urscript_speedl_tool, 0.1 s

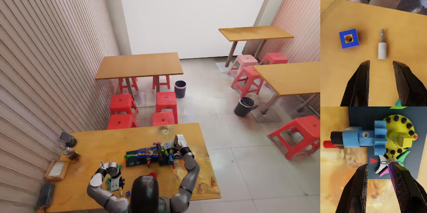R 68 972 429, -18 98 -2, -15 -1 99, 27. L -304 1039 201, 14 86 -49, -97 2 -25, 26. Camera 1085, -2 74 67, 100 3 0

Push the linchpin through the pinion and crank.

speedl(in_tool([0.000, 0.000, 0.000, 0.00, 0.00, 0.00]), a=5) # right
rq_move(170) # right
speedl(in_tool([-0.003, 0.002, 0.085, -0.01, -0.01, -0.03]), a=5) # left
rq_move(178) # left
